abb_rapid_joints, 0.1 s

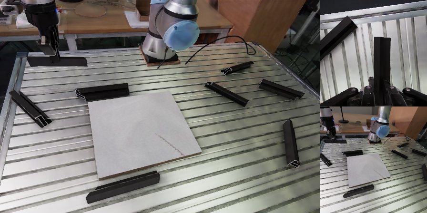R joints 0 -90 128 -127 -90 -171, 138 -404 108, 1 1 -100, -99 13 0, 18. Camera 744 -295 494, -63 30 -72, 30 95 13
MoveAbsJ [0.4,-90.4,127.8,-127.4,-89.9,-171.2], vmax, fine, tool0;
g_MoveTo 17.6;

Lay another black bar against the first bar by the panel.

MoveAbsJ [14.2,-86.1,124.1,-128.2,-89.8,-135.7], vmax, fine, tool0;
g_MoveTo 0.0;
